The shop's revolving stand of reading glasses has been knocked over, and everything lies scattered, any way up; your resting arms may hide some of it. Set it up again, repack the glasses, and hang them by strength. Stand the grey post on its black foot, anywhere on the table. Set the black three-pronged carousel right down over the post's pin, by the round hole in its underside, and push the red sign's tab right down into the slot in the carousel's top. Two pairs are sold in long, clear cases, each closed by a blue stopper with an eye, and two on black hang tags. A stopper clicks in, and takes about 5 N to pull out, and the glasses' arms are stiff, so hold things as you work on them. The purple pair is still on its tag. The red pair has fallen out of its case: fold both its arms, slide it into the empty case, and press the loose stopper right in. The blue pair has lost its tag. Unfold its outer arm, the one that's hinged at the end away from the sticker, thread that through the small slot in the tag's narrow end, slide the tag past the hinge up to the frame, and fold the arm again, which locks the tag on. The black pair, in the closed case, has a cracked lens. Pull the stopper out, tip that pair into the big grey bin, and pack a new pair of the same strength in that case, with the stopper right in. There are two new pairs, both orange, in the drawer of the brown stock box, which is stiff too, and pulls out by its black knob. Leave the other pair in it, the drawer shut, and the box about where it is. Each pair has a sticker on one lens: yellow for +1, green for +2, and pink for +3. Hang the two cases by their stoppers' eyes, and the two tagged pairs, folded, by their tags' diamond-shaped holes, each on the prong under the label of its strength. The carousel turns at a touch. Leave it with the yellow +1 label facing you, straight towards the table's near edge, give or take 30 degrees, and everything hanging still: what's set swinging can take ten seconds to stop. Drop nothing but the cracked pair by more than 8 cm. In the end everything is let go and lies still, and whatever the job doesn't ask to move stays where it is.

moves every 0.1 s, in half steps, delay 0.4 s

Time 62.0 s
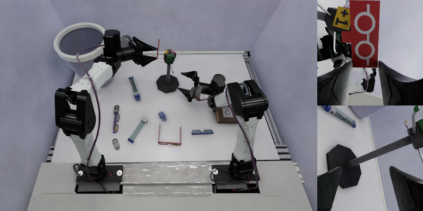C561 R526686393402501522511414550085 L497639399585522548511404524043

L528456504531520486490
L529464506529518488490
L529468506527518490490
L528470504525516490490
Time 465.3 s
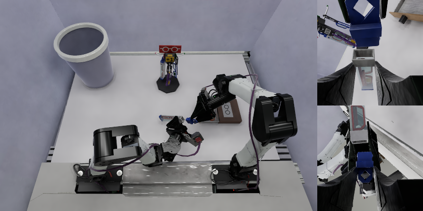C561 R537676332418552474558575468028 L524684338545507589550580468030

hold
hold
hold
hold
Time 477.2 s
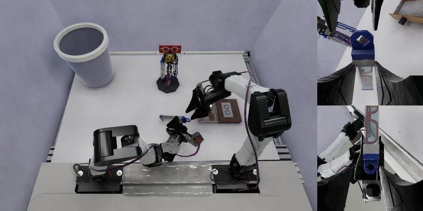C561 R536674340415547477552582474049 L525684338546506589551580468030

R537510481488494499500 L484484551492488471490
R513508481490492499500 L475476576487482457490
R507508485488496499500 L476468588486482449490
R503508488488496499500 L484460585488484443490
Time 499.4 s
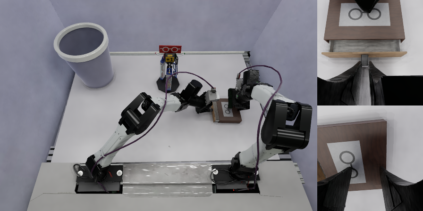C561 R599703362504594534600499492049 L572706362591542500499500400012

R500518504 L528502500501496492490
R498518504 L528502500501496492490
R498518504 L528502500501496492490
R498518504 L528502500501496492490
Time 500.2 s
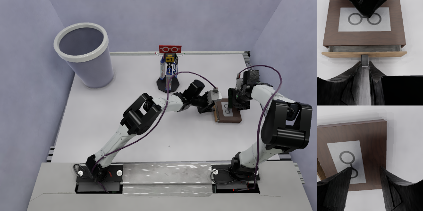C561 R599703362504594534600499492049 L575706362591542500500500400012

R498518500
R498518498
R498518498
R498518498 L498488498500502498523
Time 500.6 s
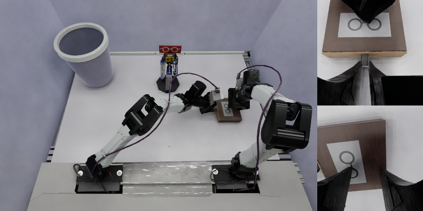C561 R599703363504594534600499492049 L577706362592540502502500400012

R498518498 L496472498500502498523
R498496498 L494458498500502500522
R496474498 L490442499
R496466498 L488444501
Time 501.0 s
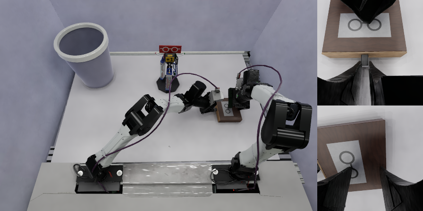C561 R600703363505594535600498492049 L577706362592539502502500400012

R496460498 L488442501
R498454500 L490438503
R498452502 L492438503
R498452502 L492436505
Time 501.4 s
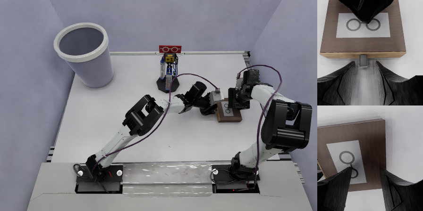C561 R599703363505594534600498492049 L577707362592540502502500400034

R498450504 L492436505
R498448504 L494436504504502496500
R498450506 L496434506506502494500
R498456506 L500444506505502492500
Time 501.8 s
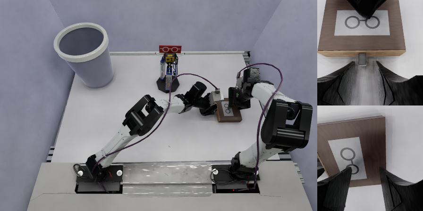C561 R599701362504595531600498492049 L577708361591541501502499400034

R498460504 L500466504504502494500
R498460506506498500500 L500496498
R498460506506498500500 L498518498
R499460508506498500500 L498522500
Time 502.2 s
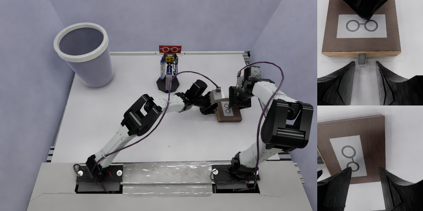C561 R599700362504595530600498492049 L577700361592540502502501400034

R499462508508498499500 L496522500
R498472506506498500500 L498522500
R498486500 L496520502
L496520502
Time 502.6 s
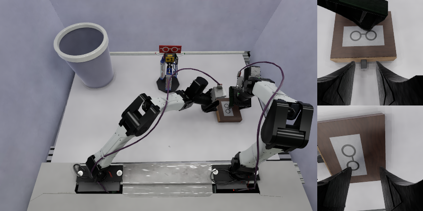C561 R599698362504595530600498492049 L577697361592538501501501400034

R500506498 L496520502
R500506500 L498520502
R500506502 L500518500
R500506502 L500516500
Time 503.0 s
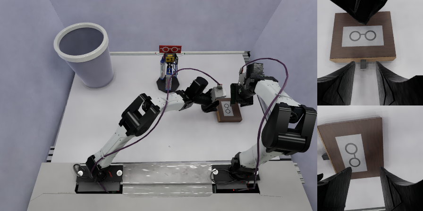C561 R599694362505594533600498492049 L577697361592538501500501400034

R500504502 L500514500
R500504502 L500510500
R500504502
R500504502
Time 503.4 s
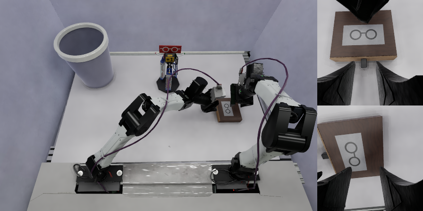C561 R599694362505594533600498493049 L577698361592538501501501400034

R500504502
R500504502
hold
hold
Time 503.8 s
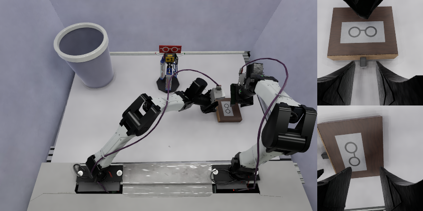C561 R599694362505594533600498493049 L577699361592539501501501400034

hold
hold
hold
hold
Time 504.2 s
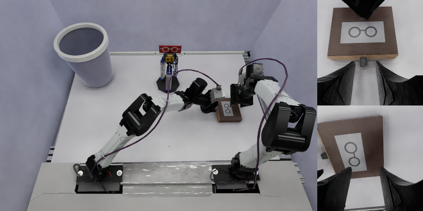C561 R599695362505594532600498493049 L577699361592539501501501400034

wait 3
R490488495508496501511 L474484496502494496520
R479478491518494505511 L447472490504488494520
R471466486527490506508 L423456486503482490515
R473468482525490506500 L444418502509482485500
R471466482525488508500 L455374515516480475507
R469472482525488508500 L453370515518480473507
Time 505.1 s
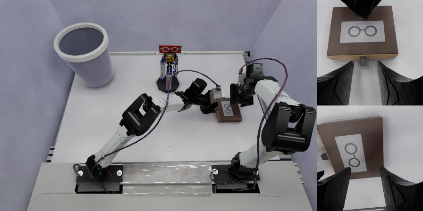C561 R599694363504594534600498493059 L573705359591541500501499400053

R462478475525486510500 L432390503516478477505
R468482476521488507500 L446408506513480481500
R467474482525486508500 L446406508515478479500
R467474486525486508500 L444406508514478477500
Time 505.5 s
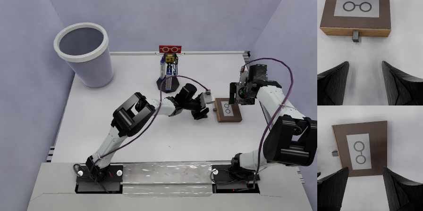C561 R596688362500588547600502497059 L562700356592539507508500400060

R463476481527484510500 L426410499513476479500
R469480482523486506500 L442412506511480481500
R467478484525486508500 L444406508513480479500
R467478484525486508500 L440408506513478479500
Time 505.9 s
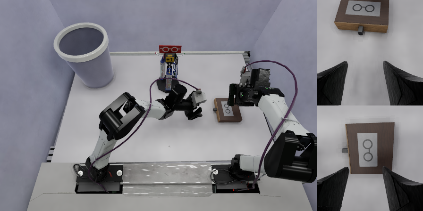C561 R592684360496583556600504501059 L554695355593534514515502401060

R463478481527484510500 L421420496511476481500
R467482484523488508500 L438428500511480483500
R467480486525486508500 L440420504513480481500
R465480486525486508500 L436422503513478481500
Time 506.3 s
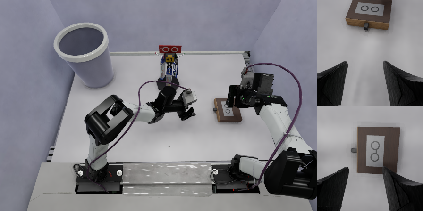C561 R588679358490575566599507507059 L543688354593529523523504403060

R463478483527486510500 L419428494509476481500
R467482486523488508500 L434434499509480483500
R467478488523488510500 L436426501511480481500
R465480488523488510500 L434432499509480483500
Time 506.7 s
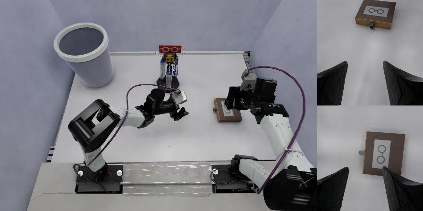C561 R584674356483565574599509514059 L532681352592523532531506405060

R463480483525486512500 L417440492507476483500
R467484484521490511500 L433444495507480485500
R467478486523490512500 L434442497507480485500
R465478488523488512500 L431448495507480485500
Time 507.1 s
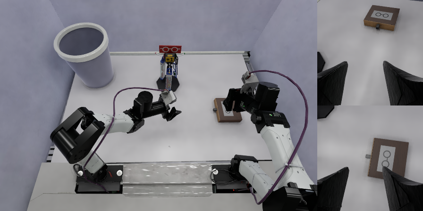C561 R580669355478556580598508521059 L523675351591517539538507408060

R463480487525486514500 L415452490505476486500
R469484488521490513500 L431458493503480488500
R467480488523488512500 L431458491503480488500
R467478488525488512500 L429468491499480490500
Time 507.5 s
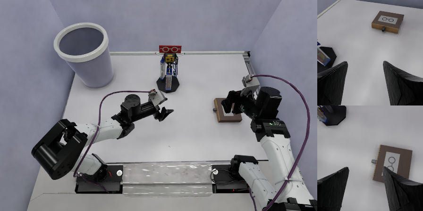C561 R576664352472544585596508527059 L511668349588510547546508412060

R463476487527488512500 L413480486495478492500
R471484490521490511500 L429484489493482492500
R469478490523490510500 L431482487495484492500
R471478490523490512500 L433492485491484493500
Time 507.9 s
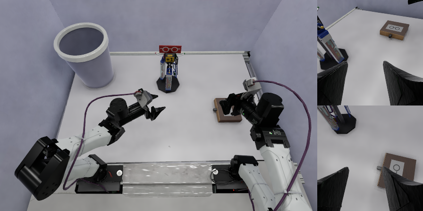C561 R572659350466532589594508533059 L502660348584501554554509416060

R467476486527488512500 L420494480489484493500
R473480490521490513500 L439494482492488495500
R473478490523490512500 L440492480491488493500
R473476490525490512500 L440502480487490493500
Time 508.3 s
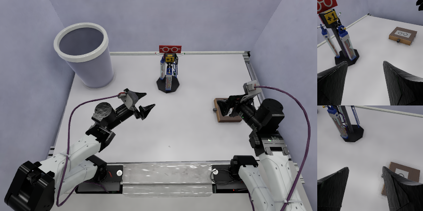C561 R567654348460518590592506540059 L488653347577493563563509423060

R469474486527488512500 L428504481485486493500
R475478488523490510500 L439500484487488493500
R479478491521492511500 L455504483487494493500
R481484493517494509500 L465512484485498493500
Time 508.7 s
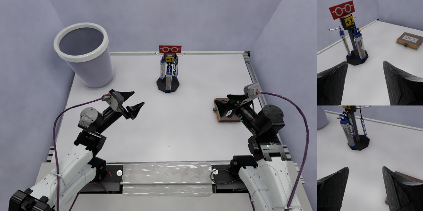C561 R564650347455508589589505545059 L479647345572488568569509428060

R483490493515494509500 L465512488485496493500
R486492495513496507500 L469508490487496493500
R494496496511500507500 L479506487489498493500
R496500498509500507500 L485506489489500493500
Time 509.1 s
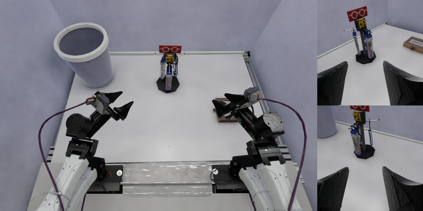C561 R559645344449495586586502551059 L467642342566483573575508434060

R498502498509502507500 L485508491489498493500
R500504500507502508500 L485508493489498493500
R498504500504502506500 L486506495490498495500
R498504500504502506500 L484508497490498495500
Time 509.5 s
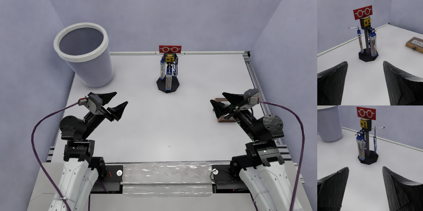C561 R557642343446489584584500554059 L463641342563483576577506437060

R500508502502502506500 L488508497490498495500
R502510502502502506500 L494508496492500495500
R504514504 L500506496492500495500
R504516504 L502506498492500495500
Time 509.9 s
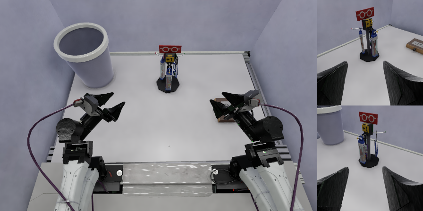C561 R556640343445485582583498555059 L460640341562482577578505438060

R504516504 L500508500492498497500
R504516504 L498508500492498497500
R504516502 L498506502494498496500
R504506502 L496502502496498496500
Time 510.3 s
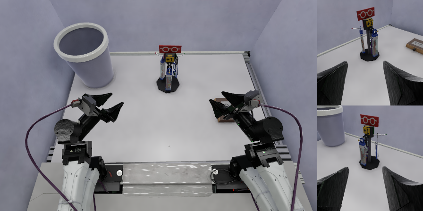C561 R555640343445483582583498556059 L459640340562482576578505438060

hold
hold
hold
hold
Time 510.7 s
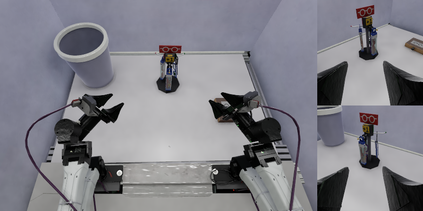C561 R556642343446483582584500555059 L459641340562483577578502438060

hold
hold
hold
hold
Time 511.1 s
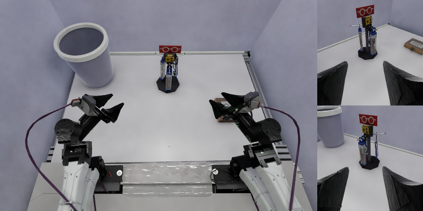C561 R556641343446482582584500555059 L459641340562484577578500438060

hold
hold
hold
hold
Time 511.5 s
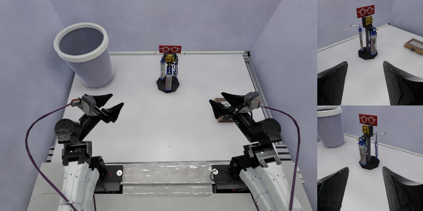C561 R556641343446482582584500555059 L459641340561483577578500438060

hold
hold
hold
hold
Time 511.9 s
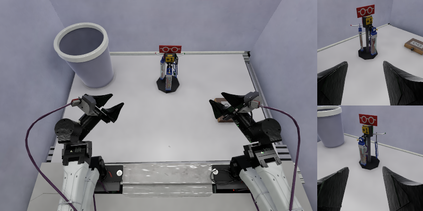C561 R556641343446482582584500555059 L459641340561484577578500438060

done
